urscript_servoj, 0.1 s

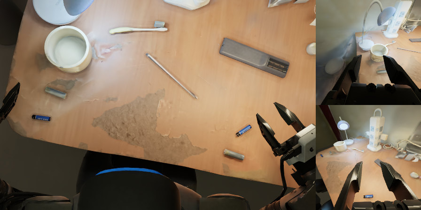R joints 12 -20 -67 -33 24 42 85, 170 -266 196, 82 50 -27, 51 -86 -4, 40. L joints 0 30 55 -34 -10 53 -70, 236 258 169, 84 -43 -34, -45 -89 2, 51. Camera 151 3 852, 5 -7 -100, -1 -100 7
servoj([0.2043, -0.3492, -1.1722, -0.5687, 0.4102, 0.7376, 1.4788]) # right
rq_move(130) # right
servoj([0.0002, 0.5160, 0.9574, -0.5994, -0.1741, 0.9254, -1.2284]) # left
rq_move(97) # left

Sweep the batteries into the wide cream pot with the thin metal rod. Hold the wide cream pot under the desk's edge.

servoj([0.1858, -0.5472, -0.9820, -0.3022, 0.4886, 0.4880, 1.5978]) # right
rq_move(144) # right
servoj([-0.0421, 0.6442, 0.7070, -0.5638, -0.1122, 0.9125, -1.2248]) # left
rq_move(100) # left
